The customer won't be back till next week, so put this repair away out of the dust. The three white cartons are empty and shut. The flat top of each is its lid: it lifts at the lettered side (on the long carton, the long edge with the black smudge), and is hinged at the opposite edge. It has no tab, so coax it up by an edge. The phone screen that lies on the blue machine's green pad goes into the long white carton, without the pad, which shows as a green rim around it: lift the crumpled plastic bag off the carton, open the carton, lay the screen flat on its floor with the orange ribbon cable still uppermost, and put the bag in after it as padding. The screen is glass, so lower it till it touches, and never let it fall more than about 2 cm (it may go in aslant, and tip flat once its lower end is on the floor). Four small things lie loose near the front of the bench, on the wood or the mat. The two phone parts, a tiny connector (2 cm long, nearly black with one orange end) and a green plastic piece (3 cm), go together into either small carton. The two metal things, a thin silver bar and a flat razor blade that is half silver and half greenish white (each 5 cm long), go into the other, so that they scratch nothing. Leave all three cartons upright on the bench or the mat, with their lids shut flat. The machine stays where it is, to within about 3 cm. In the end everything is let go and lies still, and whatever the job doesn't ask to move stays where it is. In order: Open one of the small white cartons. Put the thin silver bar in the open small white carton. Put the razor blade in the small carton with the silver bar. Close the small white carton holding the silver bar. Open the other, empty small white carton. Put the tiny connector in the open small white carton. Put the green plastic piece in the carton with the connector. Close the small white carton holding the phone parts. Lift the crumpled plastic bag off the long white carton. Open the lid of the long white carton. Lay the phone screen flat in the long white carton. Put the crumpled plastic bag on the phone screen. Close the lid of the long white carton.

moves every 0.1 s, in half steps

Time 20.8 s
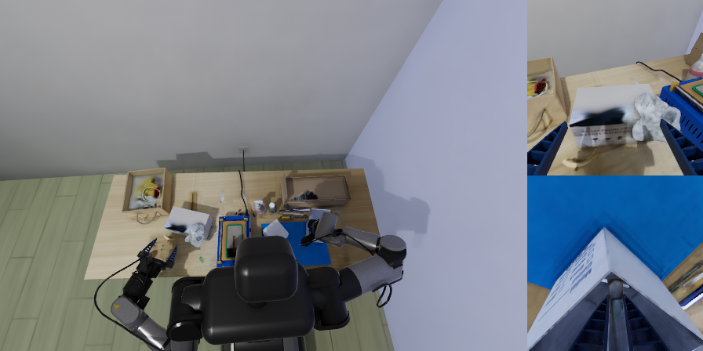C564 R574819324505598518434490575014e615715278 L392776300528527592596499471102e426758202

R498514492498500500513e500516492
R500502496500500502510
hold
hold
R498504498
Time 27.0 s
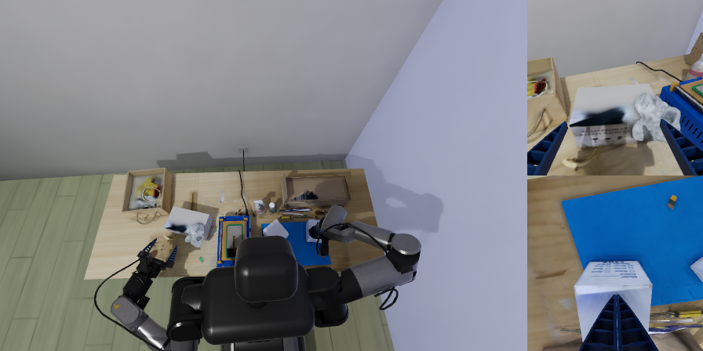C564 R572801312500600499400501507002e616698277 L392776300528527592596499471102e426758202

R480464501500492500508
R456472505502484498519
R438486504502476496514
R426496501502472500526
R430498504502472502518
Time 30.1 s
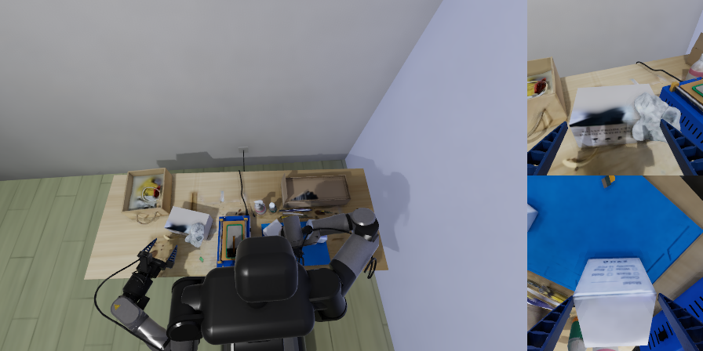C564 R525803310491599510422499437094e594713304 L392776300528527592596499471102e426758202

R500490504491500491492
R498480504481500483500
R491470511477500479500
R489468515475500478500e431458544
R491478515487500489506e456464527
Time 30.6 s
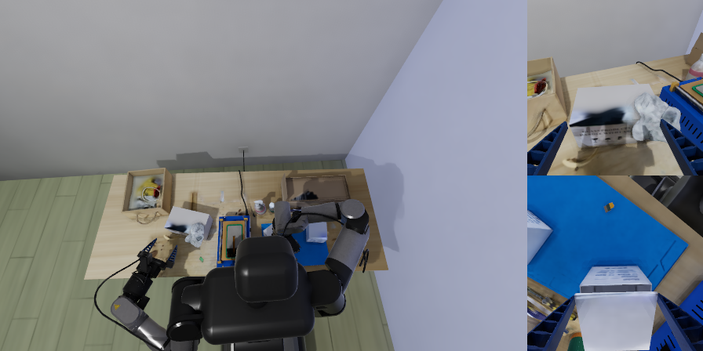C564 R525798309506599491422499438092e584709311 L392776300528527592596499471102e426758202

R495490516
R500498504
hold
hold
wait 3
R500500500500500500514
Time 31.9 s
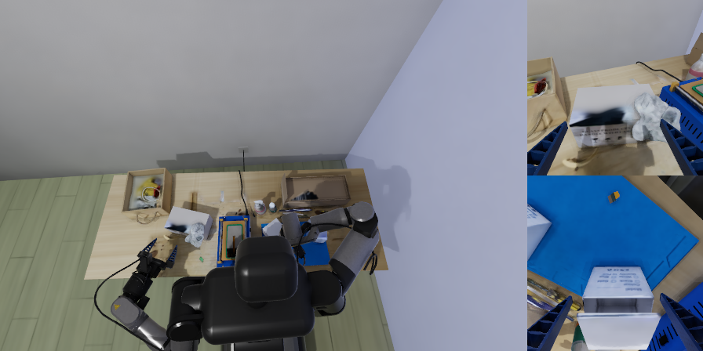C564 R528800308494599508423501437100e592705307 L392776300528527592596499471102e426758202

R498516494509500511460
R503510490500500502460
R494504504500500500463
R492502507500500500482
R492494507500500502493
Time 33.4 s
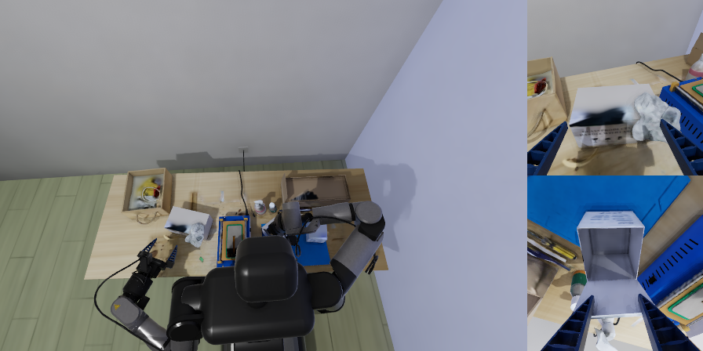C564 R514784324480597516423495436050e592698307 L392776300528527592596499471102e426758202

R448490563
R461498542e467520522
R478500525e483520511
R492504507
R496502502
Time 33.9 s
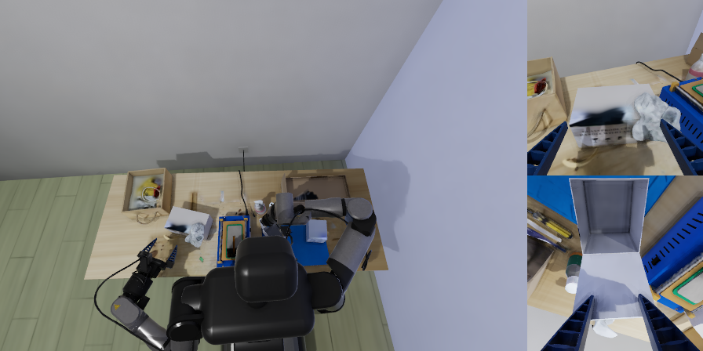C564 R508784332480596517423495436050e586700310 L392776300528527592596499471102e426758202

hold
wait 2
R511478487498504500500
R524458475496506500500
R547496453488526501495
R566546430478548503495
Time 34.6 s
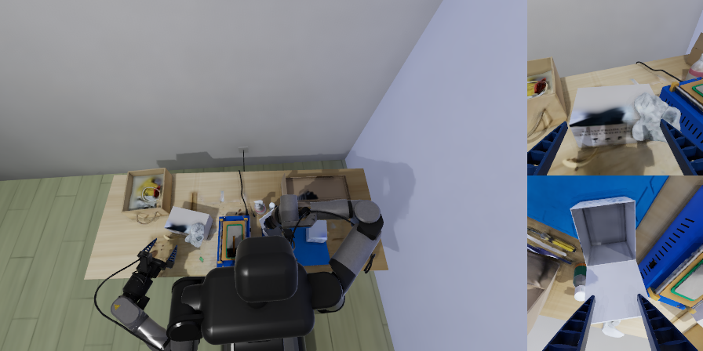C564 R513780327480597515417492444049e591697308 L392776300528527592596499471102e426758202

R578578411468554498492
R578584413466556496495
R574584410468556492493
R576584407469556490495e538550462
R572580404471554488494e539550458
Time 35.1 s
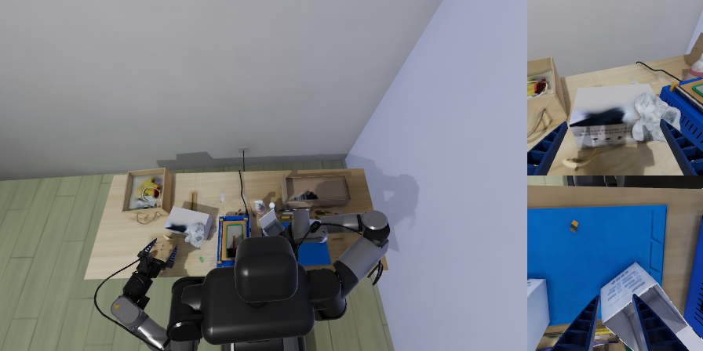C564 R533802303488599495401488501037e602708298 L392776300528527592596499471102e426758202

R574578402473556486500
R566578408477550487500
R559578416481544489500
R535568448490526493500
R518560475496508496500
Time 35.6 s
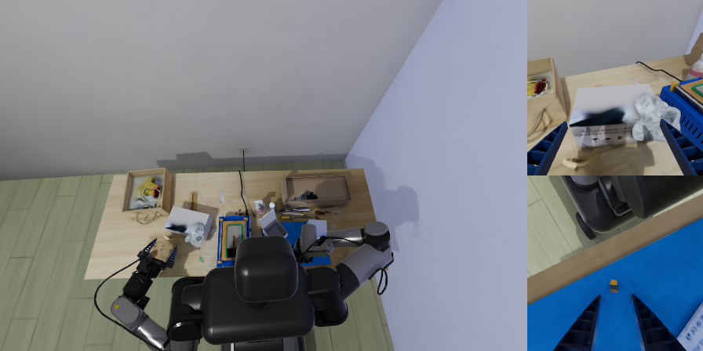C564 R546819287493599485407499537034e607717291 L392776300528527592596499471102e426758202

R501532490
R500510492
R500502496
R500502496
hold
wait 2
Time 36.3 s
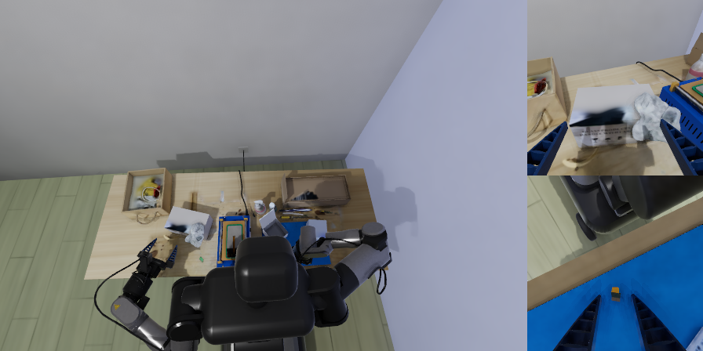C564 R546823286494599484407500537034e606720291 L392776300528527592596499471102e426758202

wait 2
R500508498
R498516498500498500500
R500516498
R500514498
R500510500
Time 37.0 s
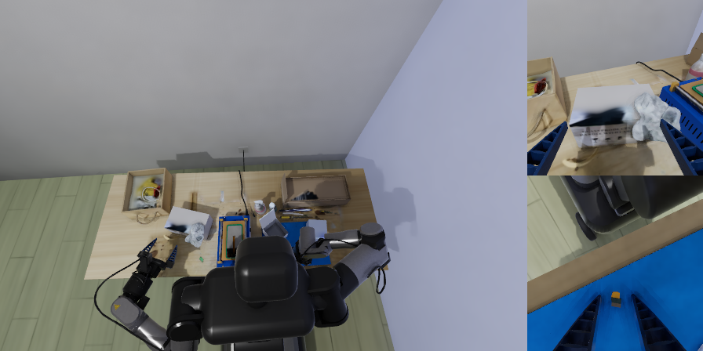C564 R546826285494599484407500537034e606722291 L392776300528527592596499471102e426758202

R500506498
hold
hold
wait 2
R500502500498498500466
R500500500498498500466
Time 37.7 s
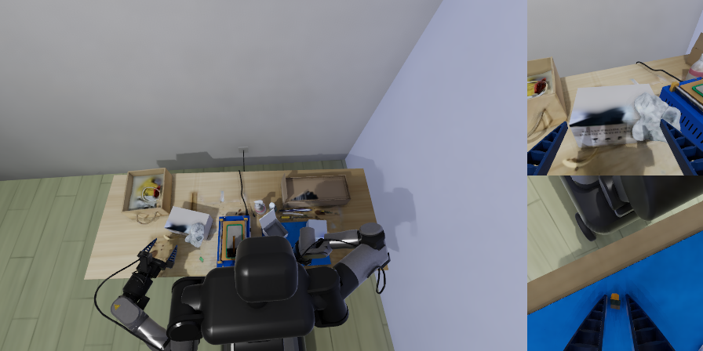C564 R546826285493598484407500536012e606722291 L392776300528527592596499471102e426758202

R500500500500500500480
R500500500
hold
hold
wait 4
R502494500
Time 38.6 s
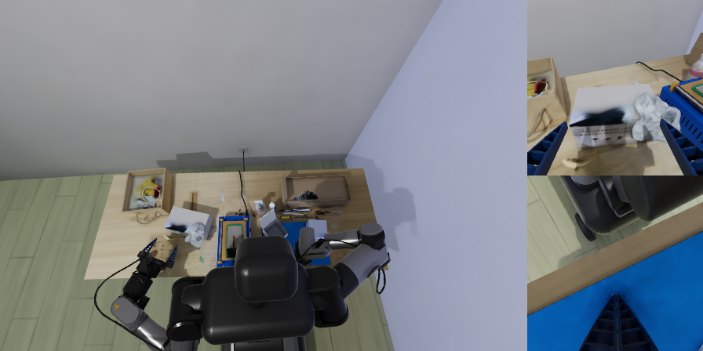C564 R545826285493599484407499536000e606722291 L392776300528527592596499471102e426758202

R502488500
R500472502
R498458506
R496470508
R496488508
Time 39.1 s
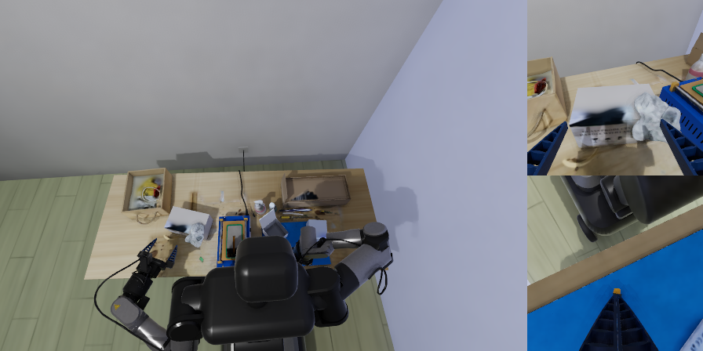C564 R546821284494598484407500536000e607718290 L392776300528527592596499471102e426758202

R498498506
R498498504
R498498504
R498498504
R498498504
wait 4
R500500502498500500514
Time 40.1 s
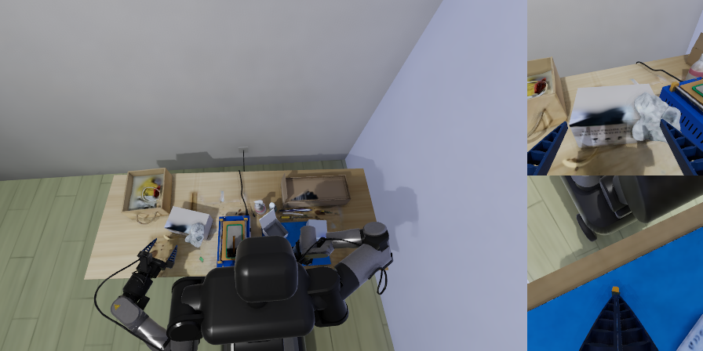C564 R546820285493598484407500536002e607718290 L392776300528527592596499471102e426758202

R502498502498500500509
R502494506500500500519
R502490504498500500513
R504494504500500500518
R504500504502500500511
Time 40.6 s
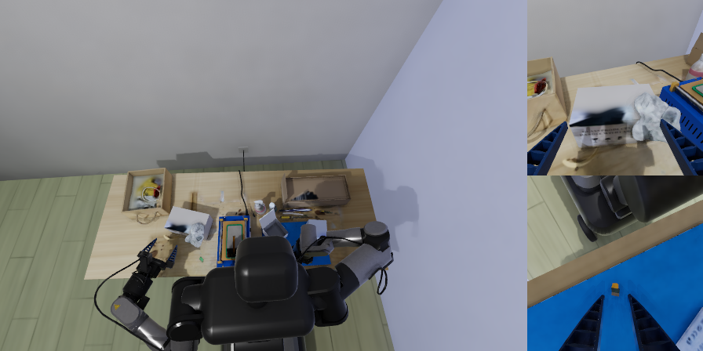C564 R546819286493598484407500536029e607717291 L392776300528527592596499471102e426758202

R502520500500500500506
R502536496
R504528492
R503510490
R502502494
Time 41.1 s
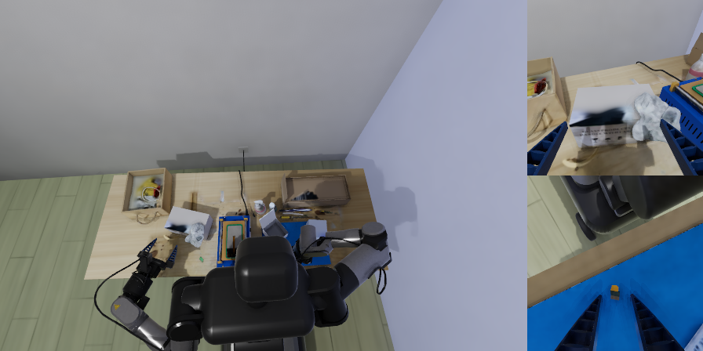C564 R546823286493598484407500536032e606719291 L392776300528527592596499471102e426758202

R502502494
R502502494
R502502494
R502502496
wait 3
R500508500500502500500
R500516500500504500500
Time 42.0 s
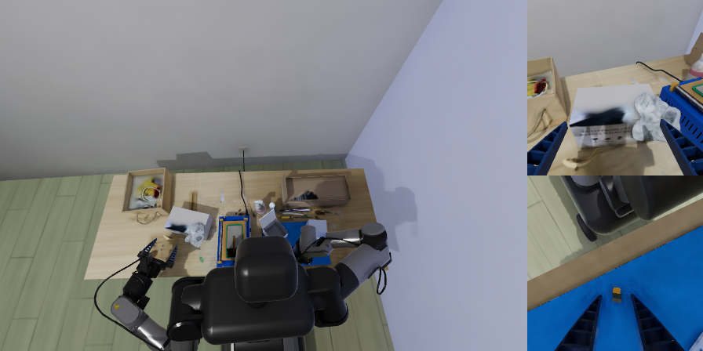C564 R546824286493598483407500537032e606720291 L392776300528527592596499471102e426758202

R498516498
R498512498
R498508500
R500504500
R498502500
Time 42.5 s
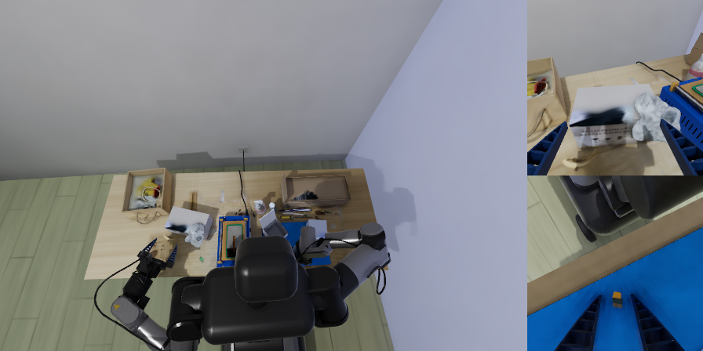C564 R546827285493598483407500538032e606722290 L392776300528527592596499471102e426758202

hold
R500500502500500500468
R500500502500500500468
R500500500500500498482
R500500500500500498491
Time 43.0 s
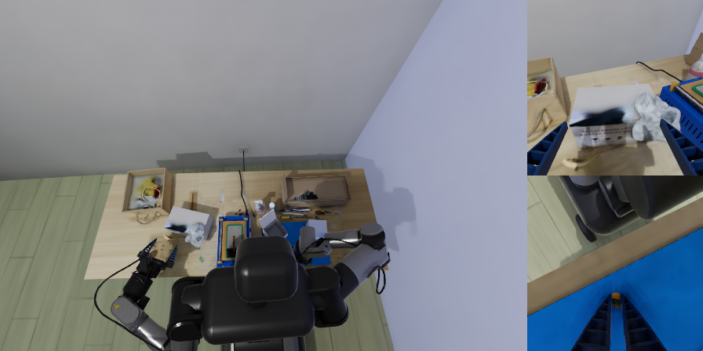C564 R546827285493598483407500538010e606722291 L392776300528527592596499471102e426758202

R500500502500500500491
R500500502500500500491
hold
hold
R500494500
R500488500
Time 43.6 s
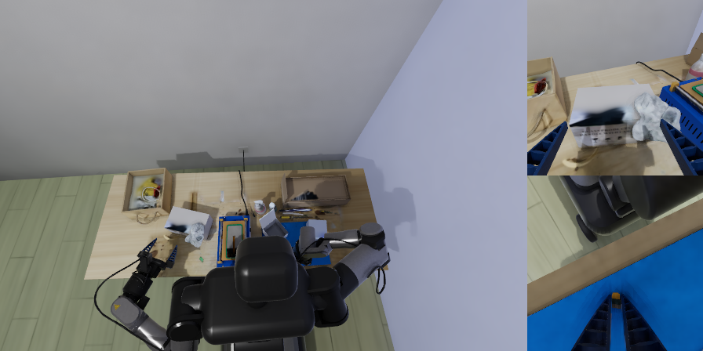C564 R546826285494598483407501538010e606721291 L392776300528527592596499471102e426758202

R500470502
R500456506
R497470510
R498490508
R498498504
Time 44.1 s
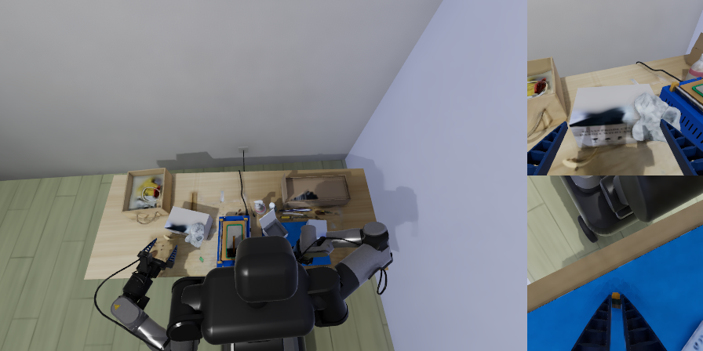C564 R546821285494598483407501538010e607718291 L392776300528527592596499471102e426758202

R498498504
R498498504
R498498504
R498498504
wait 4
R495478510
R491456519500498500491
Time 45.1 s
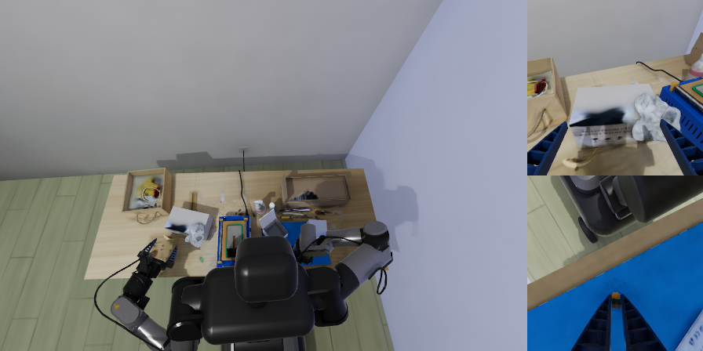C564 R545818286494598482407501538010e606717292 L392776300528527592596499471102e426758202

R473438552506490500491
R457428575508484498491
R435424586518480501491
R427424586526478504491
R419436579532476504491
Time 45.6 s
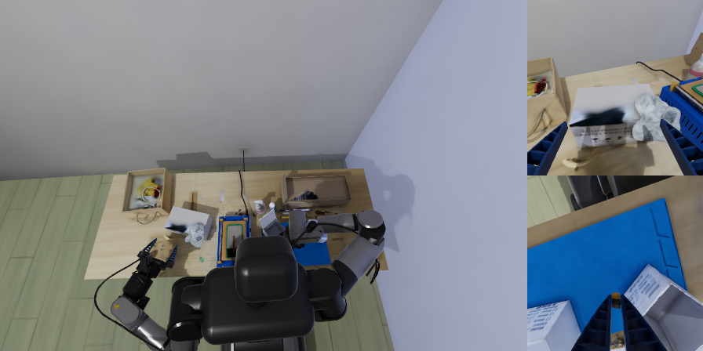C564 R532800304496600495403497523010e598711302 L392776300528527592596499471102e426758202

R415450585538476504491
R425490574530480506491
R442526567524486505491
R474564536512494501491
R494588506e478538505
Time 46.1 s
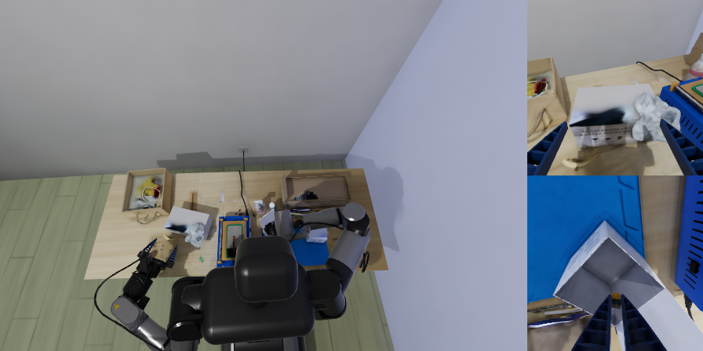C564 R518804320491598516401490510010e587716309 L392776300528527592596499471102e426758202

R502596496e482542501
R502594500
R502576496
R502560494
R502534496498500500514
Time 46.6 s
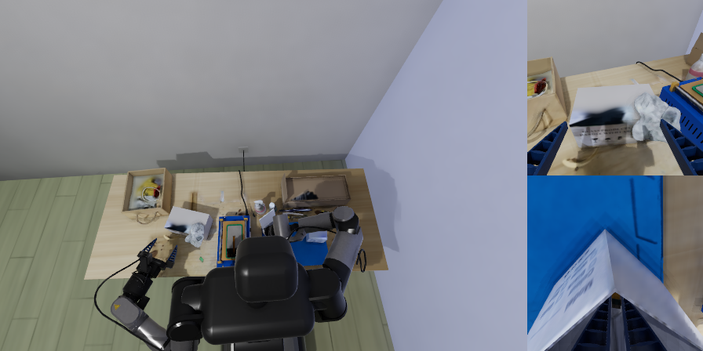C564 R517821321492598516401490510010e583724308 L392776300528527592596499471102e426758202

R504514494498500500513
R502504496498500500510
R502504498
R502502498
hold
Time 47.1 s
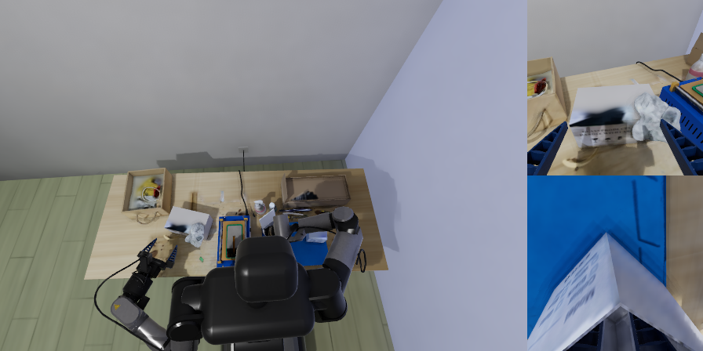C564 R518822321492599515401490510022e583724308 L392776300528527592596499471102e427757201

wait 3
R504476498 L518518493491504511495
R504448494 L537538486485508521495
R500406500 L562558476480516535485
R500380498 L576572467477520545488e534458442
R533400514500506496513 L585568461473534546481e502440438
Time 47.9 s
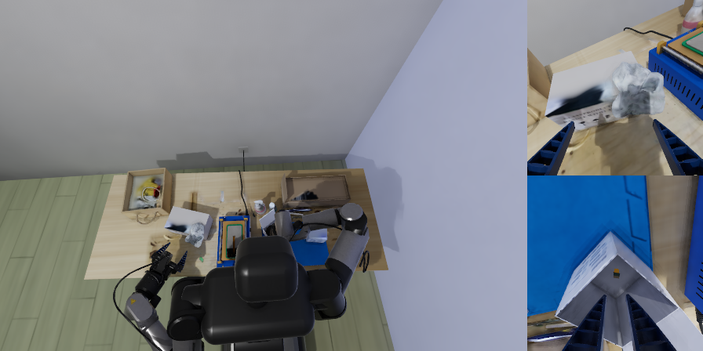C564 R520805318493599513401492511025e587715309 L405789295529550582588521457083e430753195

R567430526497514490513 L589566453465548544487
R590460534495522484523 L577550461469560542483
R594476538493524484517 L570542464469568540488e412456499
R598486536491526485525 L558534470474572536485e387452517
R600486538493528488518 L552530471478578533491
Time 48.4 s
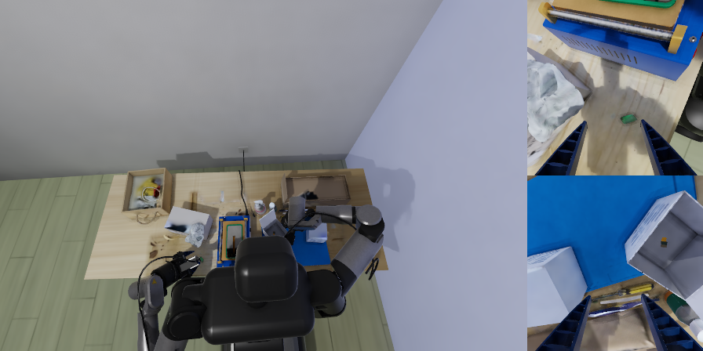C564 R541797324507600505404505528057e596705304 L421801286540578548545529416059e415742192

R604486535493530488524e532464474 L537526480486580533489
R608484533493530490516e530464474 L531522488492580534492e395460572
R614480531495530492520 L518520493498580536490e399450578
R620480530496532496513 L510520495500582536493
R623476524502532502513 L500522504504576540493
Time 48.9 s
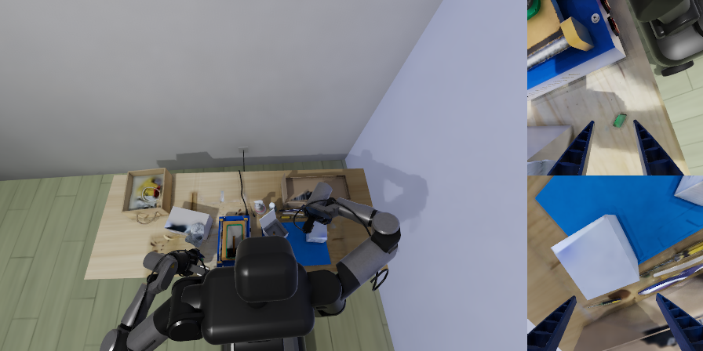C564 R572793332514599496416514553093e606696294 L426808282530595512461523411042e390734212

R625474520506532504508 L491522511509574545495e447472587
R615472513511528509506 L485526515509566547495e457476583
R606470509517526513500 L477532515511560549500
R580474503517520511500 L483540513509542541500
R558480500516516507500 L489548509508528531500e506528538
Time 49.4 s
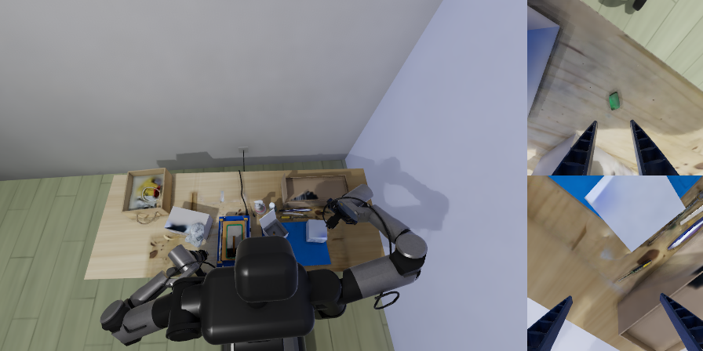C564 R598786335505600506429500570101e616689276 L421817286494599514418503443036e384734227

R524490497508508504500 L498552506503514514500e502516528
R508498497 L500550500500506504500
L502528500
L504508498
hold
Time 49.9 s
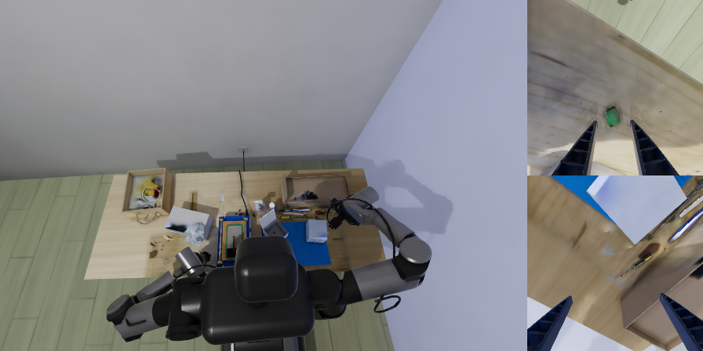C564 R600785334504600507431497572101e617687272 L420824286491598515415500447036e385737230

hold
L504508500
L504516500
L504516500
L502512500e493494514
L502506500e489488517
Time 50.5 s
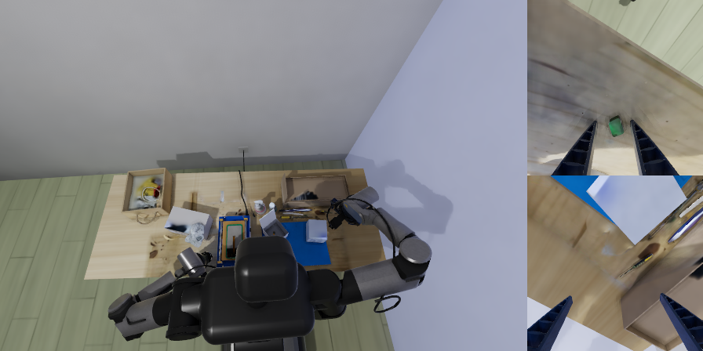C564 R600785334504600507431497572101e617687272 L421827286491598515415501447036e385738231

L496502502
hold
hold
L500500500500502500464
L500500500500502500464
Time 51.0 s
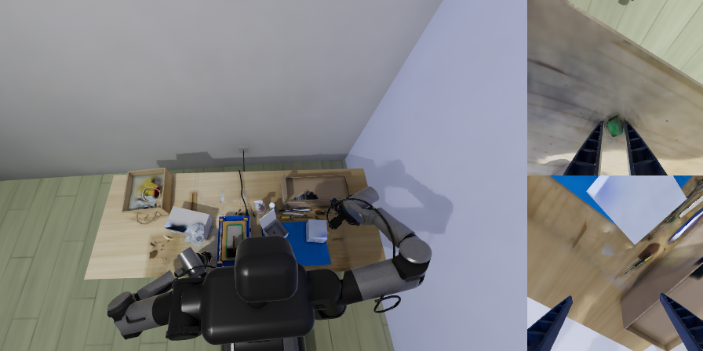C564 R600785334504600507431497572101e617687272 L421827287491598515415500447018e385737232

L498500500500500500479
L500500500500500500487
L500500500500500500487
L500500500500500500487
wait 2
L500494500
L500488500
L498472500
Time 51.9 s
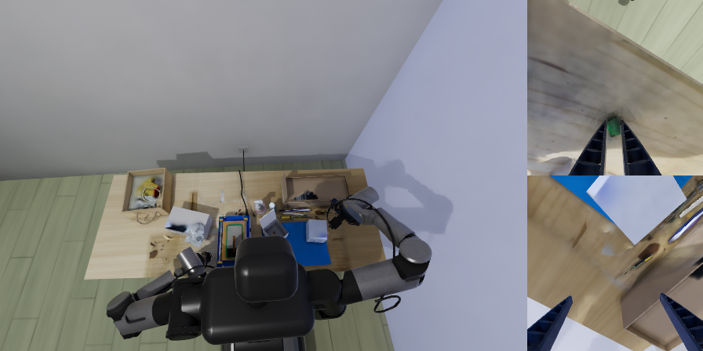C564 R600785334504600507431497572101e617687272 L421826287491598515415501448014e384737232

L498460500e479464521
L498472500e483472519
L500490502
hold
hold
L504476500498498498490
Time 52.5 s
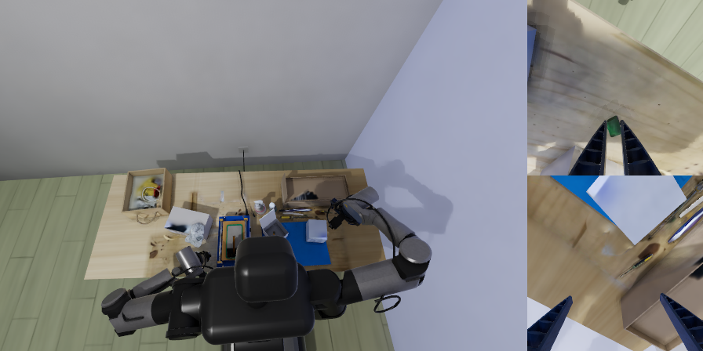C564 R600785334504600507431497572101e617687272 L421820286492599515415501447014e381731236

L506454500496496496490
L513438511493492490490
L525436514487486483490e479444551
L533436524485480477490e482442559
L538438526484478475490
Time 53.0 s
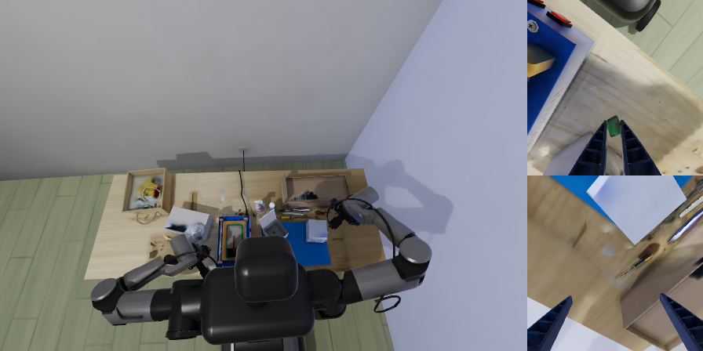C564 R600785334504600507431497572101e617687272 L428806287506600501423506436014e378721245

L552436531480470471490
L566434532476466466490
L586436537478464463490e505494552
L600438536478464463490e509496553
L606450535482466467490
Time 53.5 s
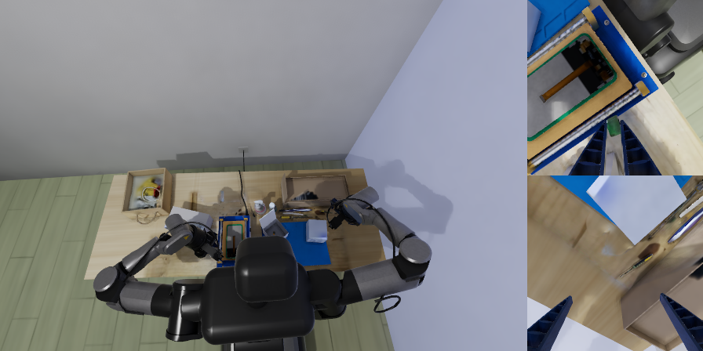C564 R600785334504600507431497572101e617687272 L449790294539591487451509413014e379721257

L616460533486468469490
L623472528492474475490
L623482528497480484490e536536562
L625496528500486494490e551532583
L621506528502490502490
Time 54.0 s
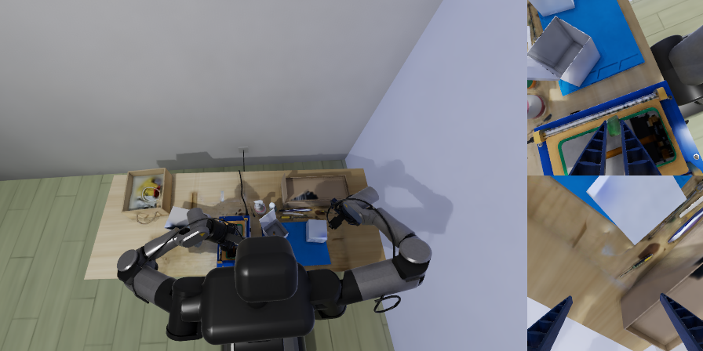C564 R600785334504600507431497572101e617687272 L480786302554584493473509404014e391731273

L620516530501494512490
L616524531499496520490
L612526535500498526490e637490619
L606530539500498532490e650468607
L593532544510498535490
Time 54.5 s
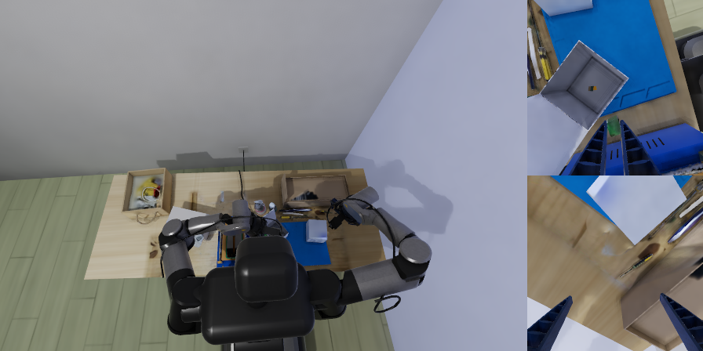C564 R600785334504600507431497572101e617687272 L508793312534594496478504402014e422734300

L587530544516498533490
L564522532521500523490
L547514525523500517490e577454523
L521510511513500509490e539462516
L506502506506502502490
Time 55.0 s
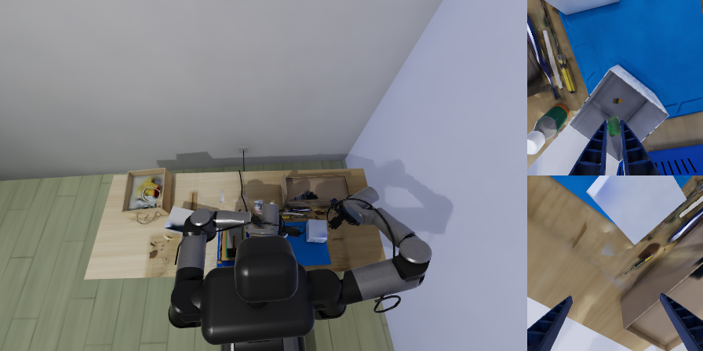C564 R600785334504600507431497572101e617687272 L521797318519598510478514403014e445727307

hold
hold
hold
L504520500500502500490
L508540502
L508560498
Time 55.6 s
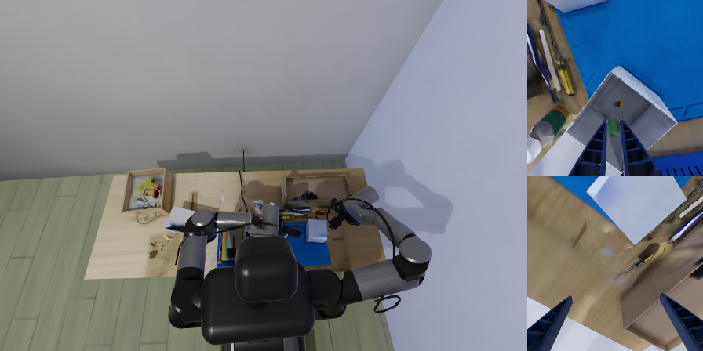C564 R600785334504600507431497572101e617687272 L521803319519598511477515404014e446728307

L508570498e516502499
L506572498e520500499
L504568506
L506558502
L504548496
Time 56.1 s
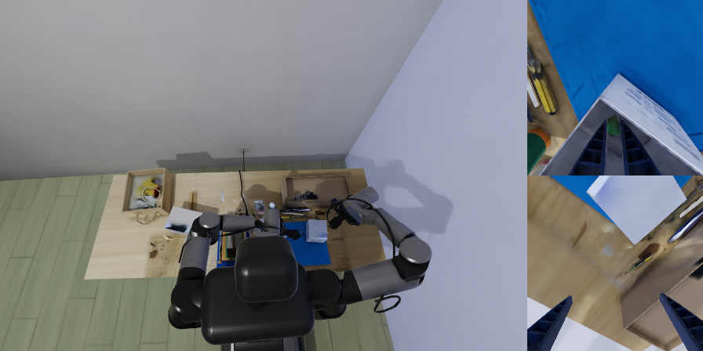C564 R600785334504600507431497572101e617687272 L523819320519598511477515404014e450732305

L504524496500502500514
L502508496500502500511
L502500498500500500508
hold
hold
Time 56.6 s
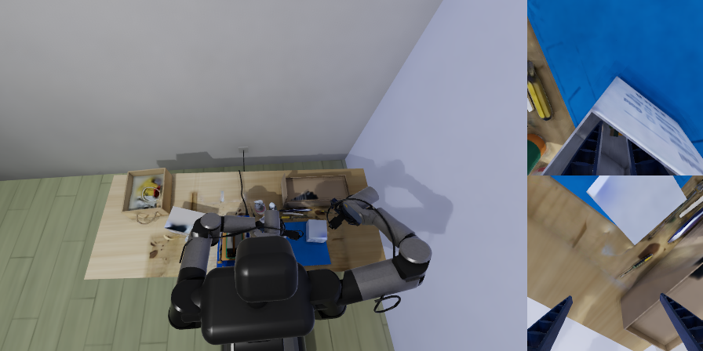C564 R600785334504600507431497572101e617687272 L523821320519598511477515404024e450733305

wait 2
L496476498
L492452496
L492426500
L490416499
L490408501
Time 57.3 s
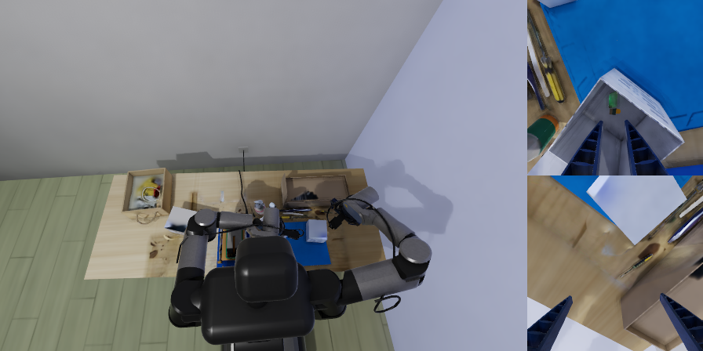C564 R600785334504600507431497572101e617687272 L522808318518598510477514404024e447727307

L486404501e483420523
L481394517500504500494e477406521
L472386534502508502494
L465392554500508498487
L460404564498510494490
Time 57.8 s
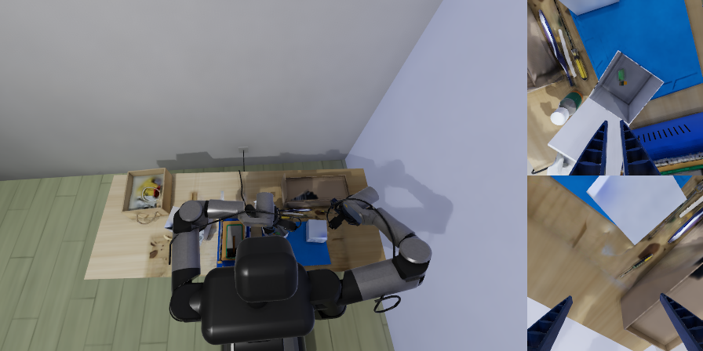C564 R600785334504600507431497572101e617687272 L515782322518598507471512405014e440709311

L451436573498508494492e448446495
L451464571498508492500e454458493
L460494556498506494495
L474512534496504496500
L489514513
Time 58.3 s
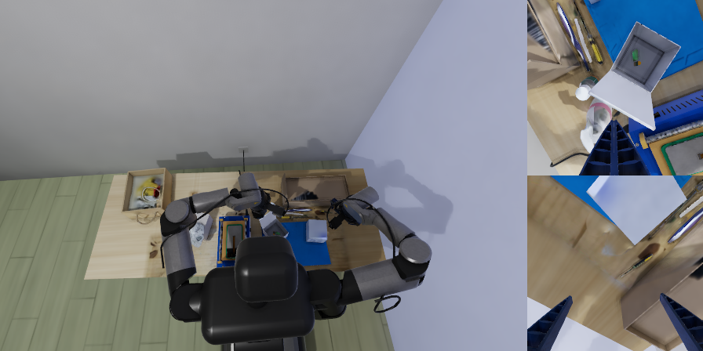C564 R600785334504600507431497572101e617687272 L506775336524597503464512407000e431703310

L496504506e498490500
Le500488500
L498496504
hold
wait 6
L491522509
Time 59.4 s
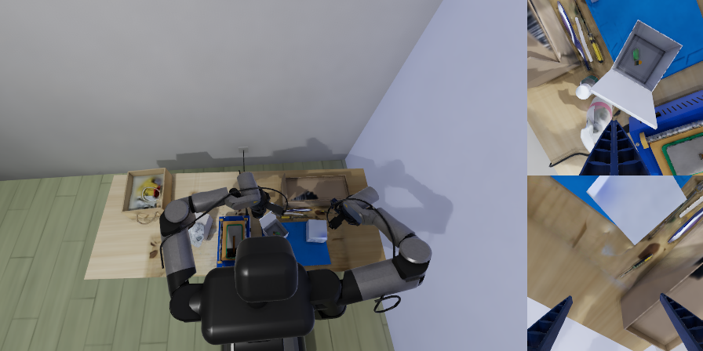C564 R600785334504600507431497572101e617687272 L505775337524597503465512407000e431702310

L485542519
L490556507
L504554492
L522532469
L533508456
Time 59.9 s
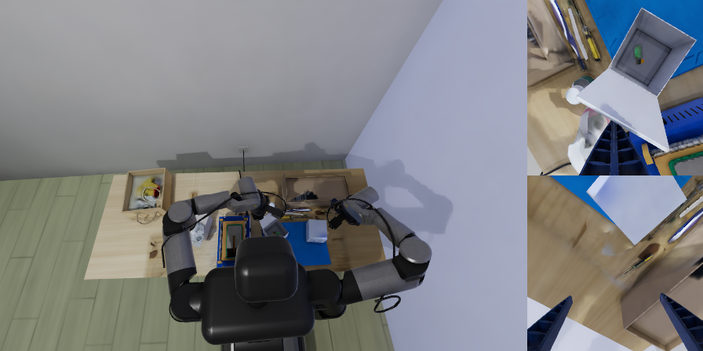C564 R600785334504600507431497572101e617687272 L506785336524597503465511407000e431707310

L543496449
L545492447e528484506
L541500448e530486504
L537506452
L533518456
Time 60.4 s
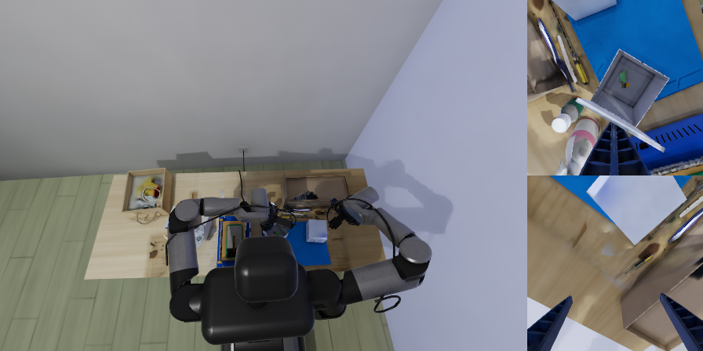C564 R600785334504600507431497572101e617687272 L516785324524597503465512407000e438705311

L533526460
L528536464
L526542464
L520548469
L518552473
